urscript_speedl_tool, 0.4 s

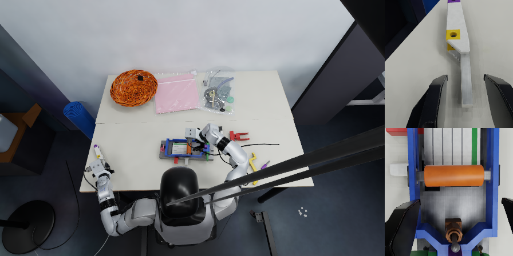R -5 945 439, -45 89 3, 4 -1 100, 69. L -480 1000 344, -42 50 76, 88 0 48, 30. Camera 1046, -1 87 49, 100 2 0

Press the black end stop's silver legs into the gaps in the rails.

speedl(in_tool([-0.025, 0.023, -0.061, -0.07, -0.30, -0.58]), a=5) # right
rq_move(84) # right
speedl(in_tool([0.000, 0.000, 0.000, 0.00, 0.00, 0.00]), a=5) # left
rq_move(158) # left
